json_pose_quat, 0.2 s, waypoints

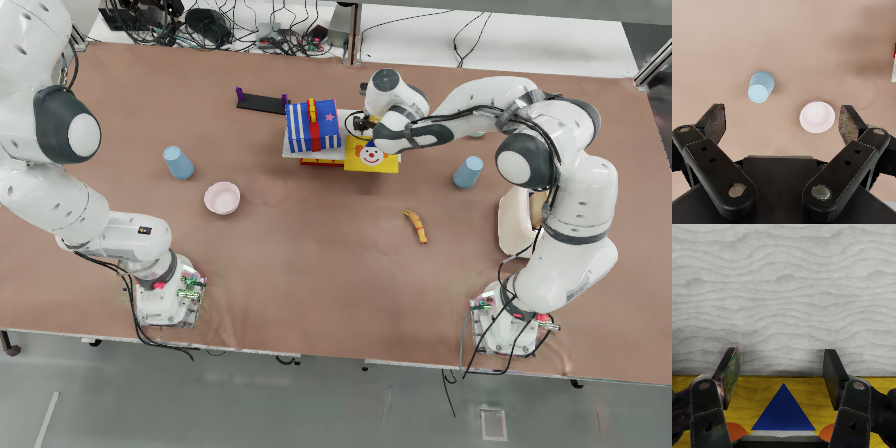R 529 -83 125, 26 1 -97, 2 -100 0, 61. L 522 499 501, -1 2 -100, -6 -100 -2, 85. Camera -292 -4 1190, 40 2 -92, 8 -100 2
{"right": {"position": [0.529, -0.083, 0.125], "rotation": [0.002, -0.991, -0.012, -0.130], "gripper": 0.061}, "left": {"position": [0.522, 0.499, 0.501], "rotation": [0.011, -0.999, 0.031, 0.007], "gripper": 0.085}}

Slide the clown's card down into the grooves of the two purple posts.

{"right": {"position": [0.524, -0.083, 0.168], "rotation": [-0.014, -0.989, -0.014, -0.147], "gripper": 0.060}}
